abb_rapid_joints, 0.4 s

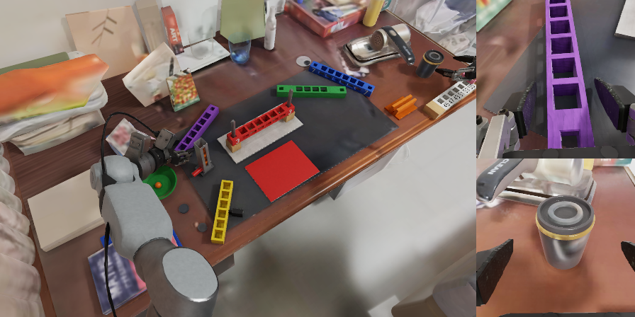R joints -148 -21 80 39 105 5 -44, 659 -680 77, 89 16 -42, 18 -98 1, 99. L joints 154 64 -80 -24 -95 0 59, 781 228 15, 43 -63 -64, -83 -56 0, 56. Camera 231 308 814, 47 -22 -86, -44 -90 -1
T_ROB_R: MoveAbsJ [-148.4,-20.6,79.5,39.1,104.7,5.5,-43.5], vmax, fine, tool0;
T_ROB_R: g_MoveTo 99.5;
T_ROB_L: MoveAbsJ [153.8,63.7,-79.8,-23.6,-94.6,0.5,59.5], vmax, fine, tool0;
T_ROB_L: g_MoveTo 55.6;

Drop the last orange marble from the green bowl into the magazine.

T_ROB_R: g_MoveTo 100.1;
T_ROB_L: MoveAbsJ [151.8,61.2,-79.5,-27.1,-94.0,0.5,59.1], vmax, fine, tool0;
T_ROB_L: g_MoveTo 56.4;
